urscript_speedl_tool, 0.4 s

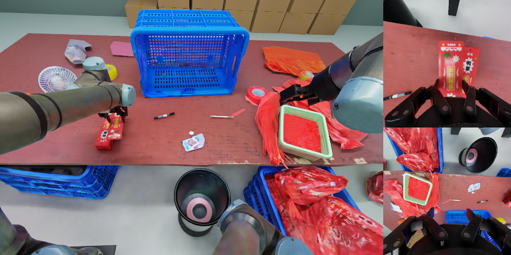R 331 342 408, -3 87 49, -100 0 -7, 88. L -353 663 605, -1 100 0, -99 -1 -14, 65. Camera 769, 3 76 65, 100 -4 0

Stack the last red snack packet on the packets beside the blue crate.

speedl(in_tool([0.000, 0.000, 0.000, 0.00, 0.00, 0.00]), a=5) # right
rq_move(0) # right
speedl(in_tool([-0.006, 0.106, 0.062, -0.01, 0.01, 0.19]), a=5) # left
rq_move(184) # left
